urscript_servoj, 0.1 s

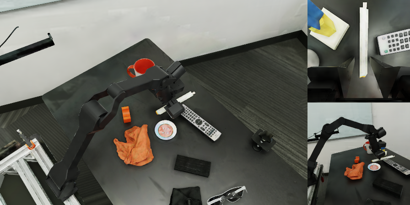R joints 2 133 108 -51 0 11, 509 13 25, 26 0 -97, -15 -99 -4, 39. Camera 78 -380 936, 36 40 -84, 75 -67 0
servoj([0.0278, 2.3203, 1.8920, -0.8816, 0.0062, 0.1836])
rq_move(140)

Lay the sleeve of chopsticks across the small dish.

servoj([0.0258, 2.3486, 1.8915, -0.8528, 0.0066, 0.1787])
rq_move(141)
